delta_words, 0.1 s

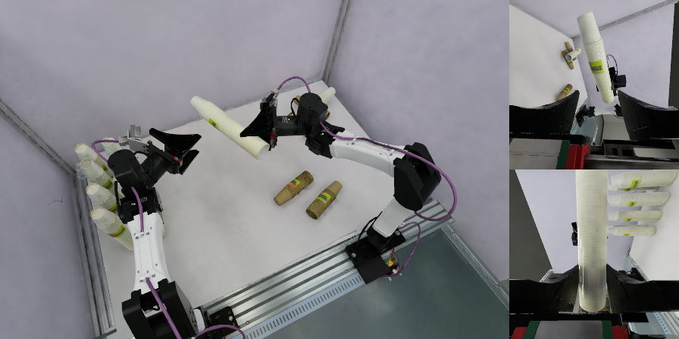R -30 651 490, -100 -2 -7, -1 100 -2, 46. L -165 644 463, 50 5 86, 25 -96 -9, 80. Camera 1002, 0 86 51, 100 0 0

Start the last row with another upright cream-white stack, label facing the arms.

R right 7 up 23 near 25 tipnear 2 ccw 6 tipleft 4 close 14 L right 18 up 23 away 16 tipnear 4 cw 12 tipright 11 open 1
